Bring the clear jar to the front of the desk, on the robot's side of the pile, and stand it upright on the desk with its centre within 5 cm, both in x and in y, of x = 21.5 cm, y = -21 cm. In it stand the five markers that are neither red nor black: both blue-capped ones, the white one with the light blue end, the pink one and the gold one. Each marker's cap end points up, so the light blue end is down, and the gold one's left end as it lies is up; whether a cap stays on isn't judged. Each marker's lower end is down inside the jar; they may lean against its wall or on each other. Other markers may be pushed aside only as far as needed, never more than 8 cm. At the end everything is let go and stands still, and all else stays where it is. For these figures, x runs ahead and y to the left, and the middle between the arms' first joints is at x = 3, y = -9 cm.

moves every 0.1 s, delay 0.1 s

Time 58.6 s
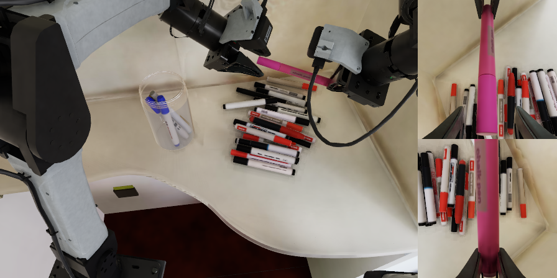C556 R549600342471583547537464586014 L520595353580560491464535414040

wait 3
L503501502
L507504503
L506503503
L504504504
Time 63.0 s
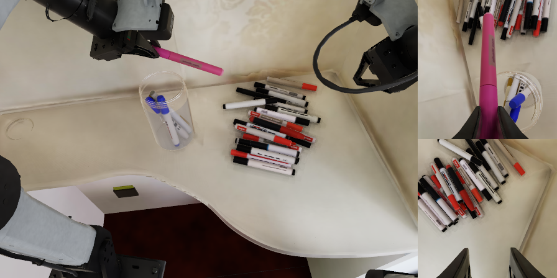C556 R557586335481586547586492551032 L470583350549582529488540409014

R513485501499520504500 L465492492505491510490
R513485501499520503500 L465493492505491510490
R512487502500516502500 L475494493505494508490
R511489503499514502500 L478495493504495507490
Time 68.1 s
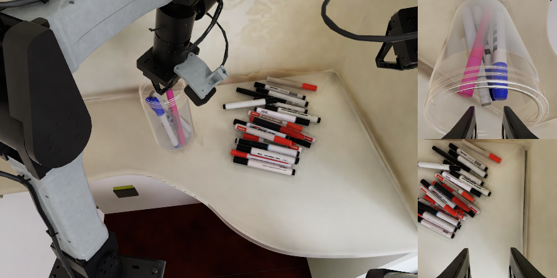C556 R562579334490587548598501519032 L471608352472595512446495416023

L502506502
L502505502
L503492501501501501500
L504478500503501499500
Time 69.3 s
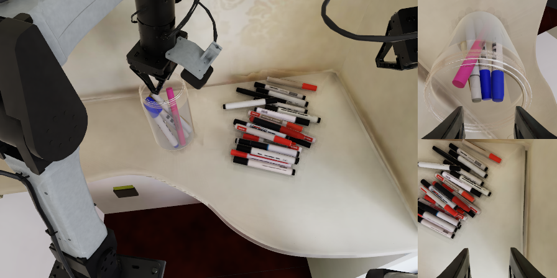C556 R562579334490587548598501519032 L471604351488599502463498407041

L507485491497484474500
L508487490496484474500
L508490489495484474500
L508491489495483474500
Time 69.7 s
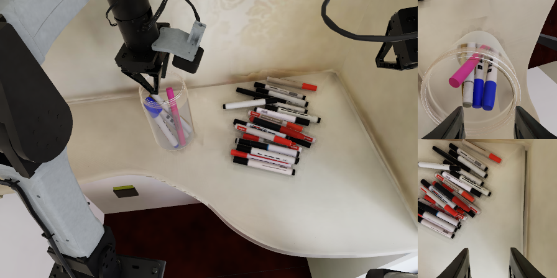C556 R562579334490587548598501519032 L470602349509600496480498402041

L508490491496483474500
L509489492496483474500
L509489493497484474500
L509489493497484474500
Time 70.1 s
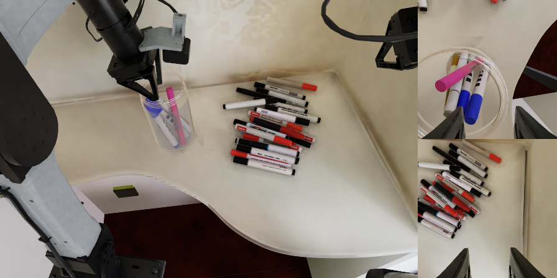C556 R562579334490587548598501519032 L470603346532594492499492400041

L509489492497484475500
L509489492498485476500
L509488494499488479500
L509486496501493484500
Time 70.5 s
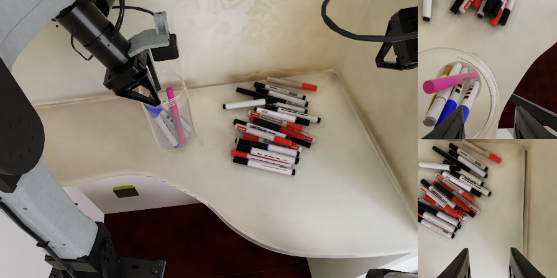C556 R562579334490587548598501519032 L470605344548587492512485402041

L508486499503496489500
L506487500504498492500
L504487500504498494500
L503488500504498494500
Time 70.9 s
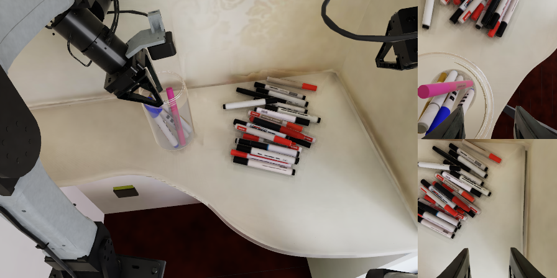C556 R562579334490587548598501519032 L471604343554584492515482403041

L503488500504499495500
L503490500504499496500
L502494500502500497500
L501498500
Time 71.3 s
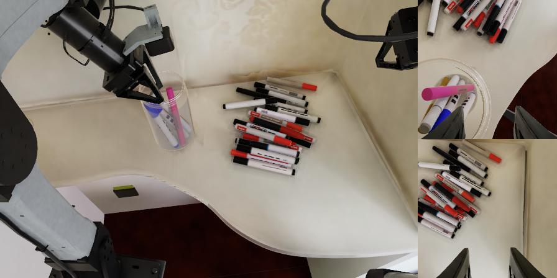C556 R562579334490587548598501519032 L472602343557582496515484402041

hold
hold
hold
hold
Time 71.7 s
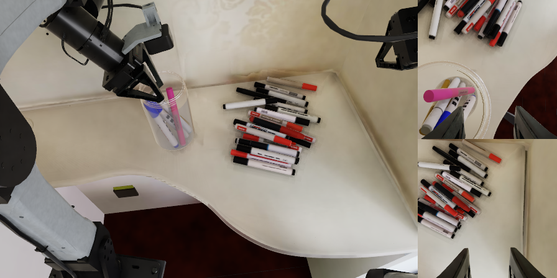C556 R562579334490587548598501519032 L472601343558581496516485402041

L502508499
L505515499
L508520499
L510521498
L510518497
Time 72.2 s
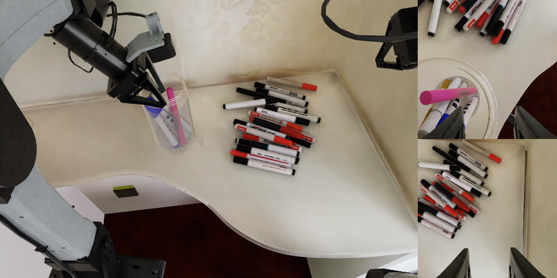C556 R562579334490587548598501519032 L472607344558581497516485402041

L510515496
L507507497
L505502498
L503498500501500500460
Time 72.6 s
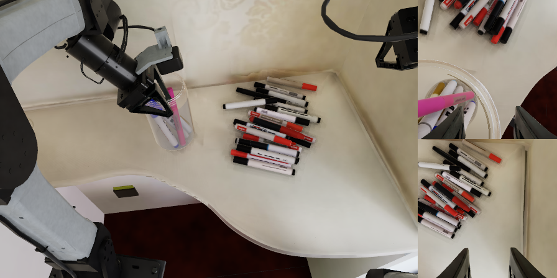C556 R562579334490587548598501519032 L474612343558581496516483403041

L503498499501500500460
L503498499501500500483
L503499500501500501494
L503499500501501501494
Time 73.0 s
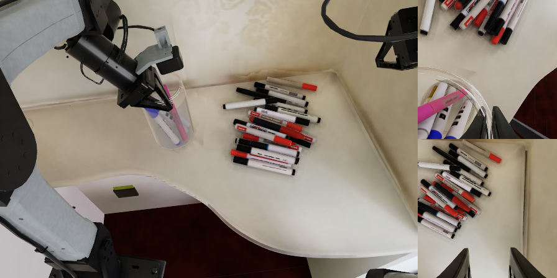C556 R562579334490587548598501519032 L474612343558581496517484403007

L502499500501501501494
hold
hold
L500492501
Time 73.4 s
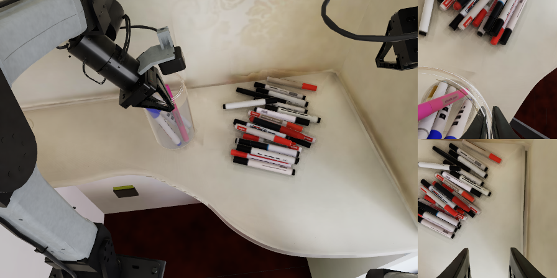C556 R562579334490587548598501519032 L475612343558581496516484403006

L500486500
L499475501
L500465504
L500460507504500499494
L500460507504500499494
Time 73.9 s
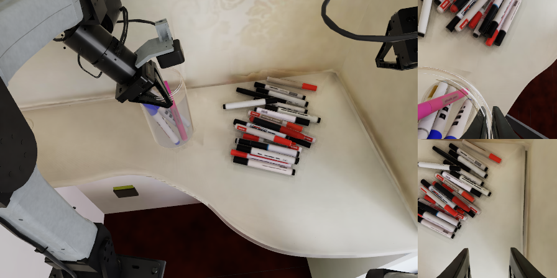C556 R562579334490587548598501519032 L475605342557582495516482403006

L500472506504500499494
L500484506503500499494
L500492504
L500493504
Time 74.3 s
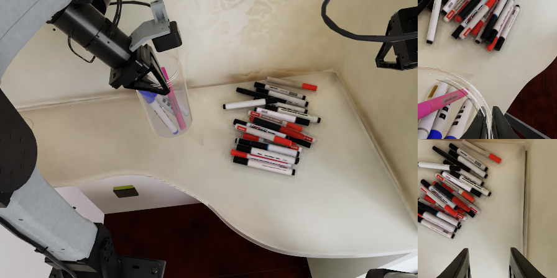C556 R562579334490587548598501519032 L475599343557582496516484403006

L500493504
L500493504
L500495504
L500498502
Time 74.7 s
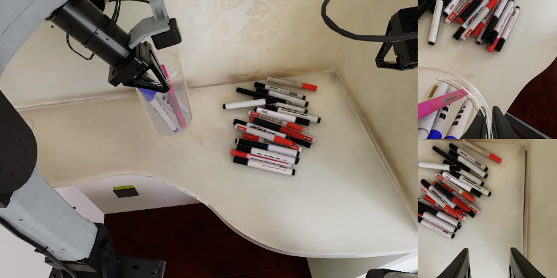C556 R562579334490587548598501519032 L475598343558582497516485402006

hold
hold
L501501501
L501501501
hold
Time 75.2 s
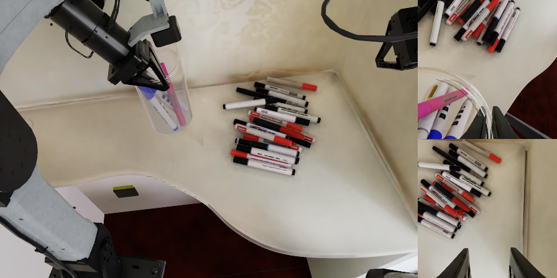C556 R562579334490587548598501519032 L475597343558582497516485402006

hold
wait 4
L507500495
L513500491
L523500481
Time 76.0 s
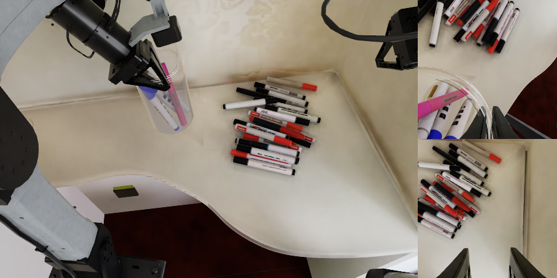C556 R562579334490587548598501519032 L476597343558581496515485402006

L530500474
L527498473499496501494
L526498473499495501494
L527500473498494501494
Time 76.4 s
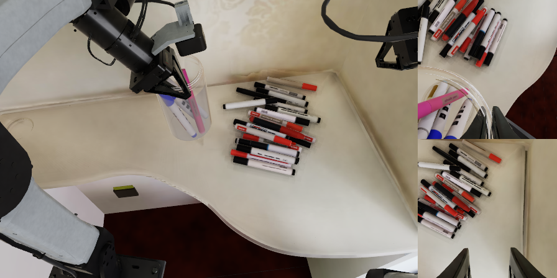C556 R562579334490587548598501519032 L488597336559581496511487402006

L525503473497494502494
L525503472497494503494
L525504473498493503494
L524504475498493503494
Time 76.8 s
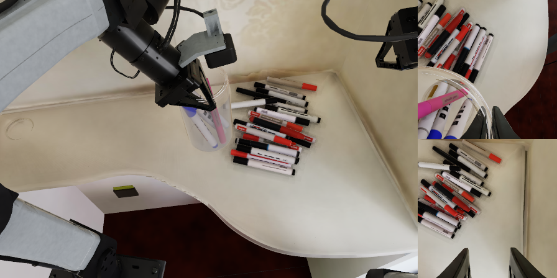C556 R562579334490587548598501519032 L499596327560580494509486401006

L523504476498492503494
L524505476498492504494
L522505478499492504494
L522505478499492504494
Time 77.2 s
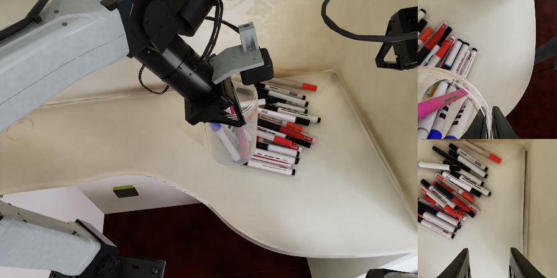C556 R562579334490587548598501519032 L510596318559580493509485402006

L523506479500491504494
L521506481500491503494
L521507481500491503494
L522508482500491503494
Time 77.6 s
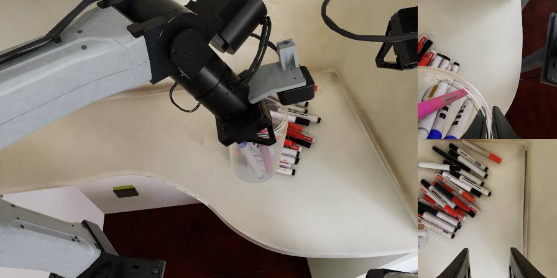C556 R562579334490587548598501519032 L521596310559580492509484402006

L520508485501491503494
L521511487501491504494
L524514488501491504494
L525516488501491504494
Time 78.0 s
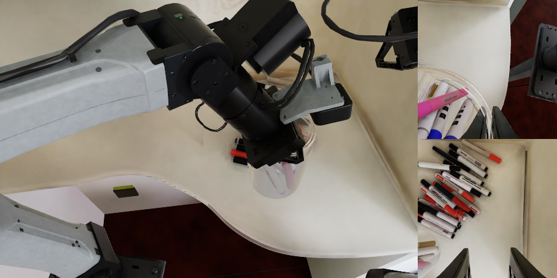C556 R562579334490587548598501519032 L528597302559580492509484402006

L524515490502491503494
L520515494502491503494
L517516497503491502494
L512518501503492502494
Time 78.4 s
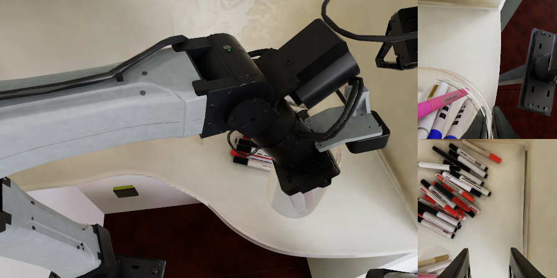C556 R562579334490587548598501519032 L537601295558581492510483402006

L507520503503492502494
L501525506503493503494
L497528506502493504494
L496525507502494503494
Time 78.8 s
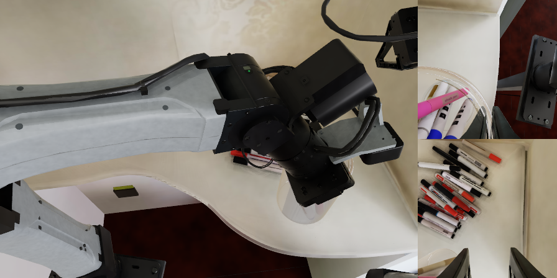C556 R562579334490587548598501519032 L541605294559581493511483402006

L496522506503494503494
L496520506503495503494
L495519506503495503494
L495516507503495503494
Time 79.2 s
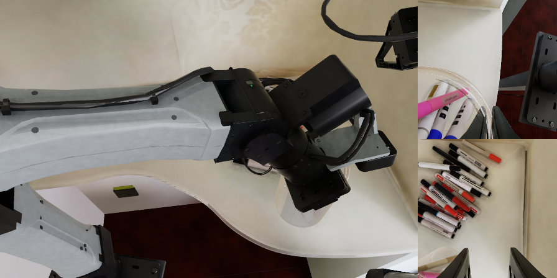C556 R562579334490587548598501519032 L541608293559581493512483402006

L495513507503495503494
L496510507503495502530
L496510507503495502530
L495511507503495502520
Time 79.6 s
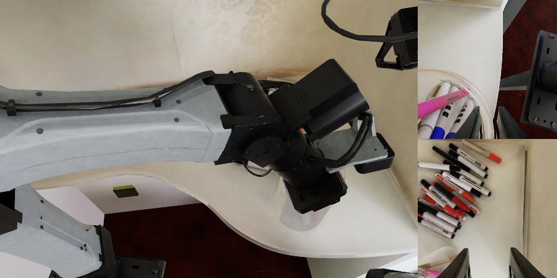C556 R562579334490587548598501519032 L541609293559581493512483402025

L495511507502495503500
L494510505502495503500
L496505504501496502500
L494491502
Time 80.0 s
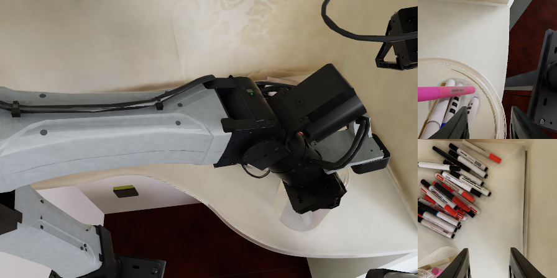C556 R562579334490587548598501519032 L540612295558582497515485402035

L493474501
L490451501
L492428502502500495500
L498437503503501492500
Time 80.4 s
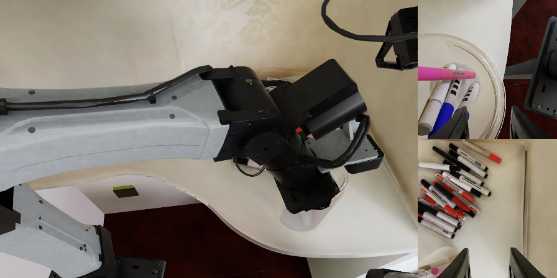C556 R562579334490587548598501519032 L536608294551586496518485403035

L502458504503501492500
L501481503501501496500
L500490503
L501489503501501497500
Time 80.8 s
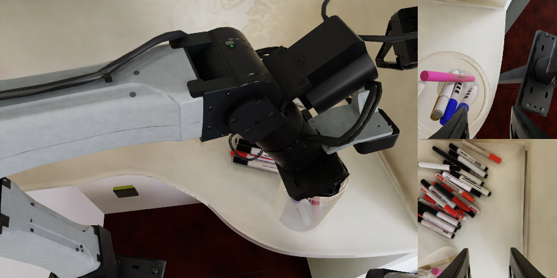C556 R562579334490587548598501519032 L536597294555583497517486403035

L501489503
L501490502
L501492500
L500494499
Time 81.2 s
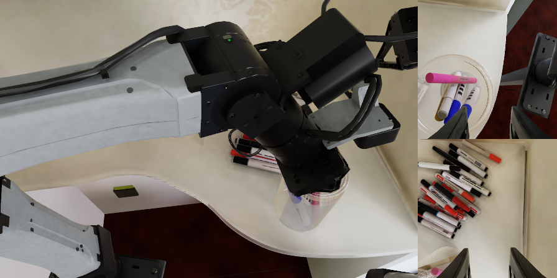C556 R562579334490587548598501519032 L536596295556583498517486402035

L500496498
L500497499
L500497499
hold
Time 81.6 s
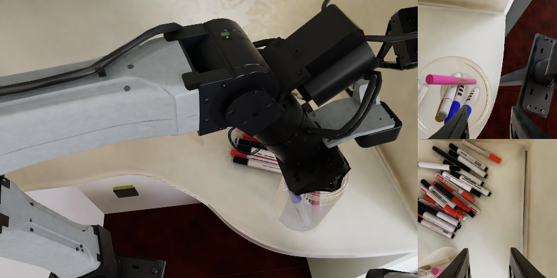C556 R562579334490587548598501519032 L536595295557582498516486402035

hold
hold
hold
hold
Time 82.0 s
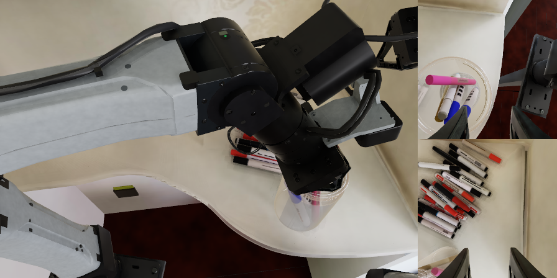C556 R562579334490587548598501519032 L536595295557582498516486402035

hold
hold
hold
hold
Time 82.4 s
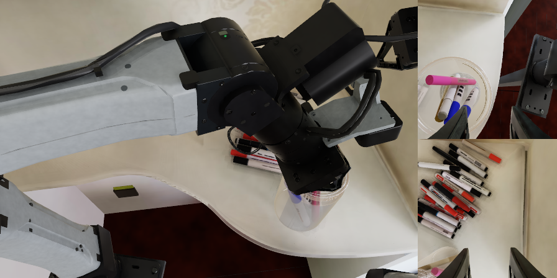C556 R562579334490587548598501519032 L536595295557582498516486402035

hold
hold
hold
hold
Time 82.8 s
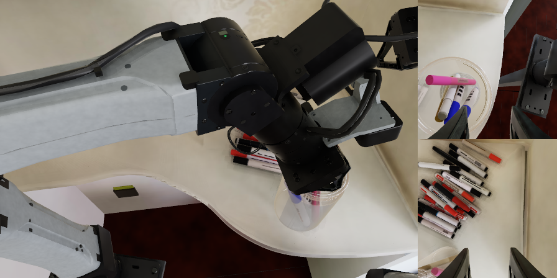C556 R562579334490587548598501519032 L536595295557582498516486402035

hold
hold
hold
hold
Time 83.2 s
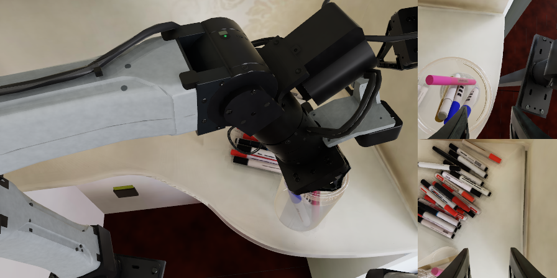C556 R562579334490587548598501519032 L536595295557582498516486402035

done
